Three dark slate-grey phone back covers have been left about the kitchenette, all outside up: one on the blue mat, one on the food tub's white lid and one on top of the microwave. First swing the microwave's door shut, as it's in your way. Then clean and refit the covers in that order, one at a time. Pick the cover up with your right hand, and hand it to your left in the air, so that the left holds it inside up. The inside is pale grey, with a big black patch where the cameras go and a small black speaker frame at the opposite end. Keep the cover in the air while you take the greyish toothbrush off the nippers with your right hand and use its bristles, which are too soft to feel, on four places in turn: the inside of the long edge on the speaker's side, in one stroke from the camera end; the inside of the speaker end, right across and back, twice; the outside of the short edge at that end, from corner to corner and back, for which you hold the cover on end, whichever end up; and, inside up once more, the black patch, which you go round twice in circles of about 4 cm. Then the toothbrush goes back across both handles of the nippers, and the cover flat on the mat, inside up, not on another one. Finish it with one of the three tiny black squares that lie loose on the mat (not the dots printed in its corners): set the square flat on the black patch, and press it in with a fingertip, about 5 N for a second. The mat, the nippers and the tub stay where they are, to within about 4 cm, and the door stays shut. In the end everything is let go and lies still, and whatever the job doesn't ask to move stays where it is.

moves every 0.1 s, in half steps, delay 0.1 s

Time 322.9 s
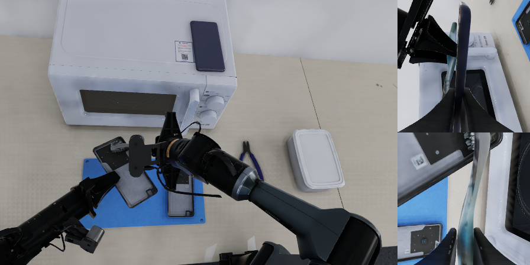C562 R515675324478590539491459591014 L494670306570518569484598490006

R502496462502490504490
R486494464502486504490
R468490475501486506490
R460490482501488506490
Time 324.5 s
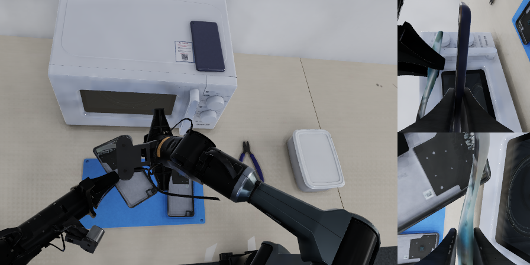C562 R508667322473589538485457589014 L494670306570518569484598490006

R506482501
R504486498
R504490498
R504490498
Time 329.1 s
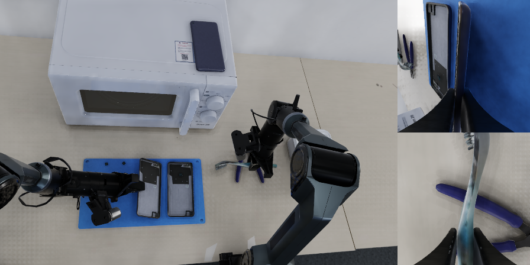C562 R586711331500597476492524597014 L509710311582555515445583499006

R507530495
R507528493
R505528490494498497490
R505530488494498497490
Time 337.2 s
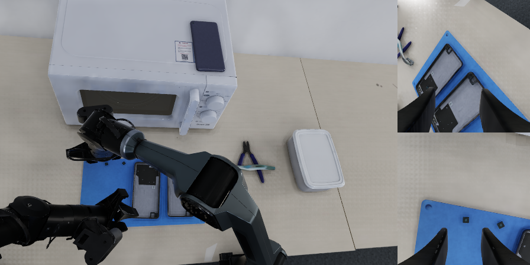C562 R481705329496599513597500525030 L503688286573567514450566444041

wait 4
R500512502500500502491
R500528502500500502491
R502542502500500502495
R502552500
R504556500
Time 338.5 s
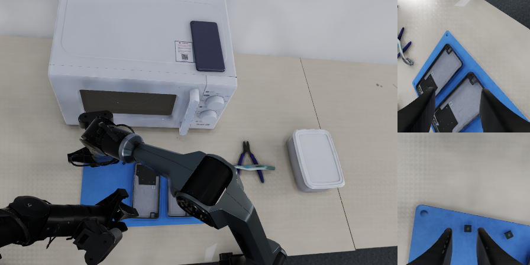C562 R481712329495599513597501525021 L503688286573567514450566444041

R506536501
R506530499
R504530498
R504530498
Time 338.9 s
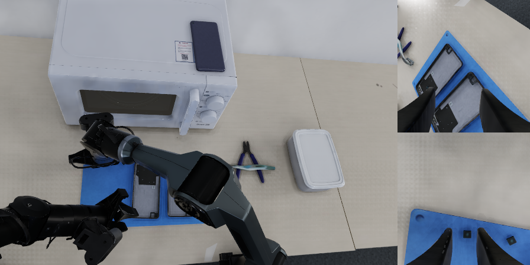C562 R481715329496599514597501525021 L503688286573567514450566444041

R504526498
R506522499
R506518499
R504518498
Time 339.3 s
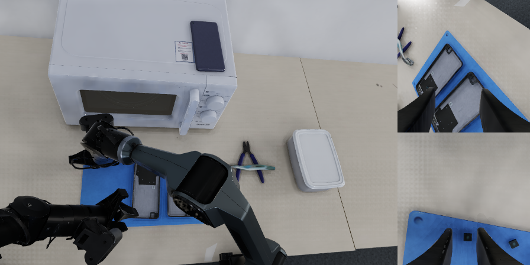C562 R481716329496599514597501525021 L503688286573567514450566444041

R504518498
R504518498
R504514498
R504508498
R502504500
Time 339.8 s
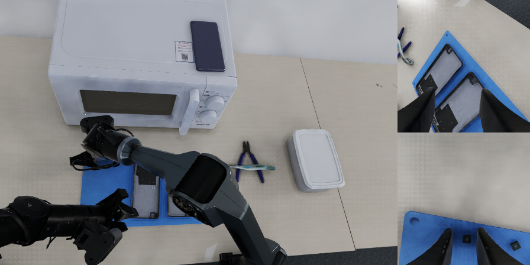C562 R481718329496599513597500525021 L503688286573567514450566444041

hold
hold
hold
R500500500500500500495
R500500500500500500495
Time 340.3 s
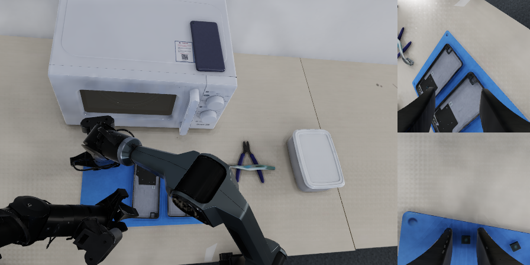C562 R482718329496599513597500525020 L503688286573567514450566444041

R500500500500500500492
R500500500500500500493
R500500500500500500494
R500500500500500500495
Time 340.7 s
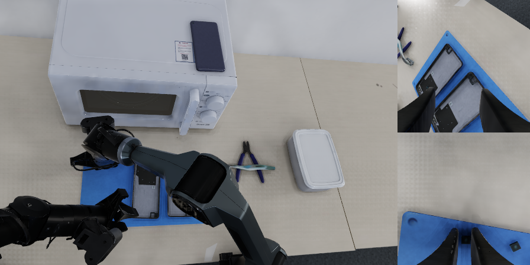C562 R482718329496599513597500525010 L503688286573567514450566444041

R500500500500500500495
R500500500500500500495
R500500500500500500495
R500500500500500500495
R500500500500500500506
hold
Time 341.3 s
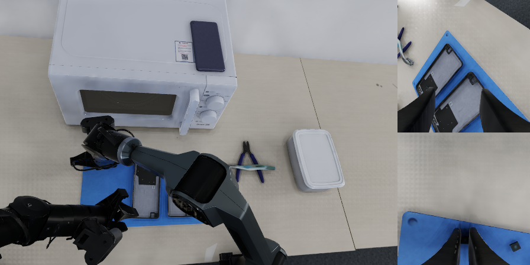C562 R482718329496599513597500525007 L503688286573567514450566444041

R502492500
R504486500
R516472498500492500500
R531458493500484500500
R551458489500470500500
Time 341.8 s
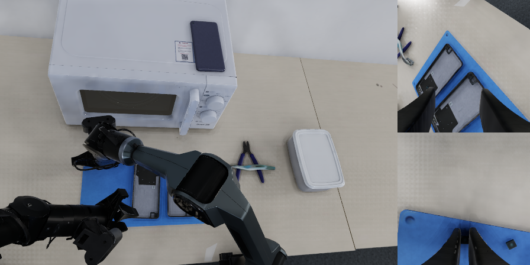C562 R483717328497599513597500526007 L503688286573567514450566444041

R562464486500462500500
R570474485500456502500
R566480485500458502500
R545484489500468504500
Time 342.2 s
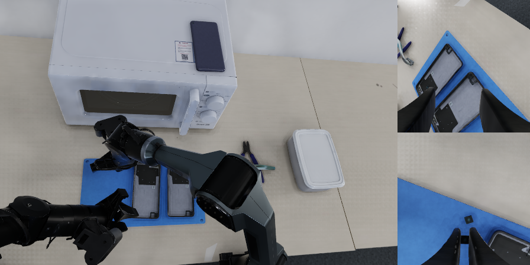C562 R495712327496599512589498545007 L503688286573567514450566444041

R533486489500474504500
R529486489500476504500
R529488489500478504500
R525488490502482504500
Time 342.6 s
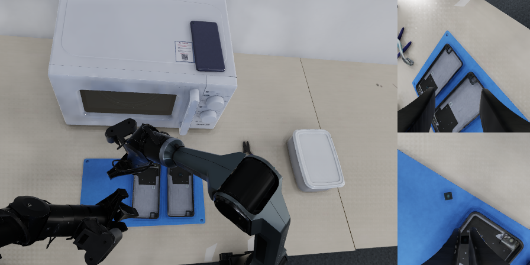C562 R502711325494599511582499557007 L503688286573567514450566444041

R515490493502486504500
R511490495502488504500
R509490495500490504500
R511490495500490504500
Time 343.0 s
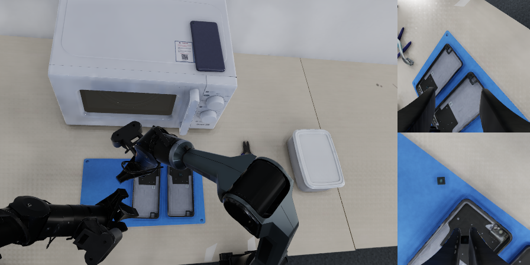C562 R507711324493599510576499565007 L503688286573567514450566444041

R511490495500490504500
R511490495502490504500
R507490495502494504500
R500490496
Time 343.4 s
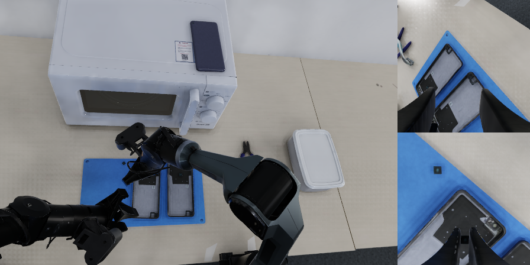C562 R510710323492599510573499569007 L503688286573567514450566444041

R496492498
R494492499
R494492499
R496494500
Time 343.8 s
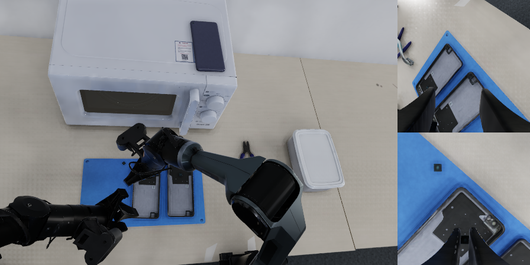C562 R510710323491599510572500569007 L503688286573567514450566444041

R496496500
hold
hold
hold
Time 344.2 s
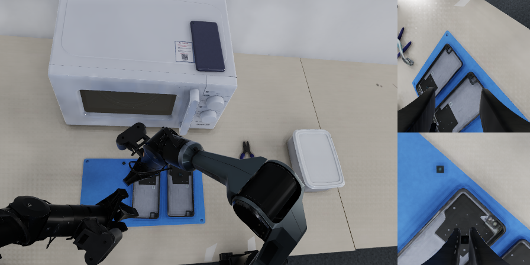C562 R509709323490599510572500569007 L503688286573567514450566444041

R500512500
R500522498
R502526498
R504530496
R504530496
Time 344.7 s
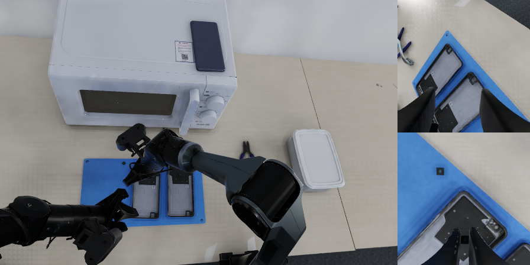C562 R509711323489599511572501569007 L503688286573567514450566444041

R504528496
R504528496
R504524496
R504524496
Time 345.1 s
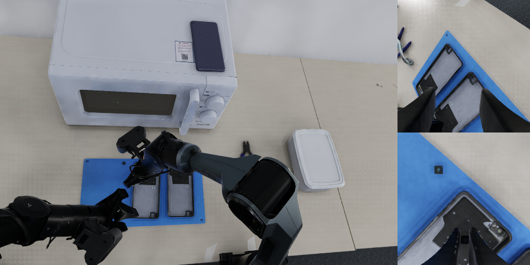C562 R509714323489599511572501569007 L503688286573567514450566444041

R504524496
R504520496
R504514496
R504512496
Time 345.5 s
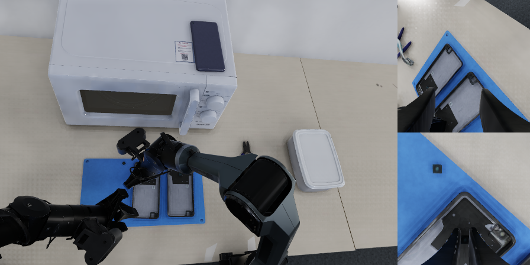C562 R509716323489599511572501570007 L503688286573567514450566444041

R504510496
R502510496
R504510496
R502508498
R502506498
hold
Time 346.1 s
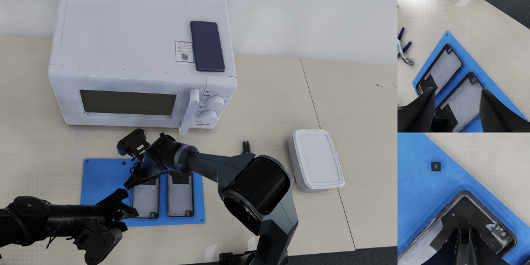C562 R510717323489599510572501569007 L503688286573567514450566444041

hold
hold
hold
R500492500500498500514
R500484500500498500509
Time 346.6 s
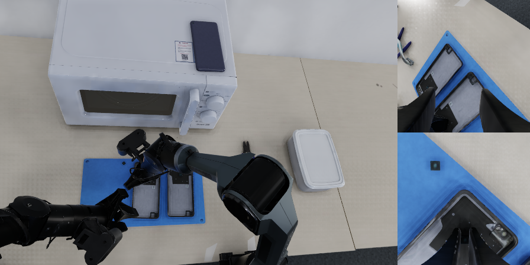C562 R510717323490599510572501569009 L503688286573567514450566444041

R502482502500498498500
R506478505502500496500
R509480509505500494500
R511484515509500493500
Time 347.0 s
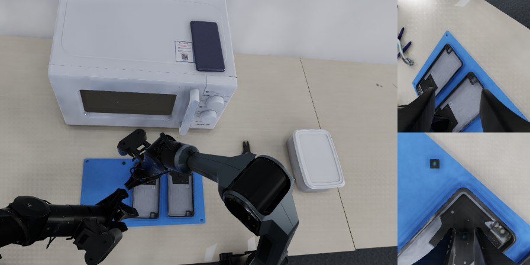C562 R510716322490599510572500569016 L503688286573567514450566444041

R507492515507500495500
R503496512
R510514497499498494500
R520532486493498489500
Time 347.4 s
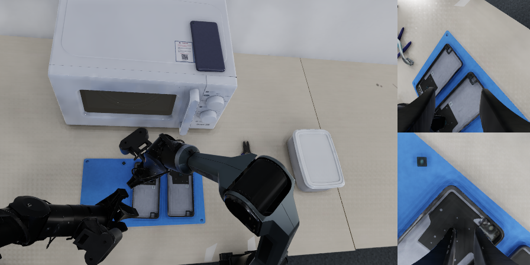C562 R512716324494599512572496569016 L503688286573567514450566444041

R517528488493500491500
R513518489495500493500
R513518489495500493500
R513518489495500493500
R513518489495500493500
R513518489495498493500
R513518489495498493500
R513518489495498493500
R511518489495500493500
R511518489495500493500
R513518489495500493500
R513518489495500493500
R507488493498500496500
R502460496500498498500
R500434498502500502500
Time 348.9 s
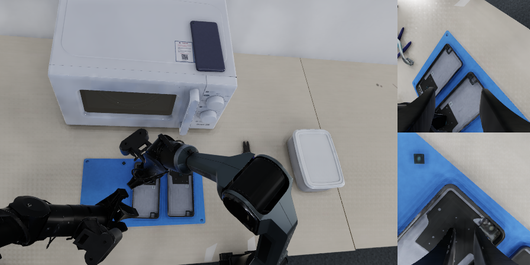C562 R513717324495599512572495569016 L503688286573567514450566444041

R494410501506498505500
R487426505505498507500
R485452505503498506500
R490472503
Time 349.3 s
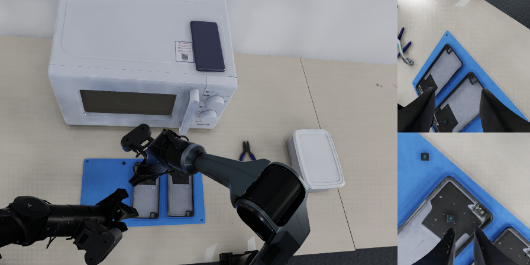C562 R514708323496599513572494569016 L503688286573567514450566444041

R490478503
R489478505
R489478505
R492482503
